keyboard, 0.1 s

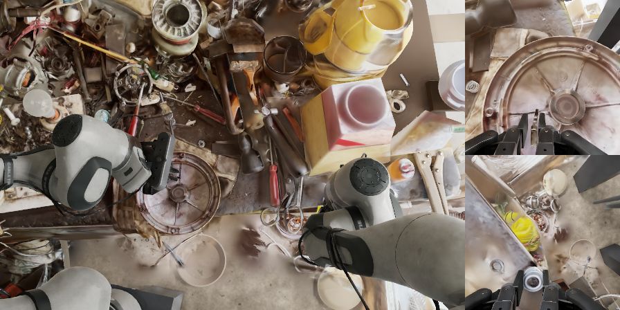R 240 1193 146, 0 100 0, -56 0 -83, 26. L -148 1180 208, 46 88 -8, -18 0 -98, 18. Camera 1212, 0 98 21, 100 0 0

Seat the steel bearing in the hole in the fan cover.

R> r9 s1 x26 L> a1 r8
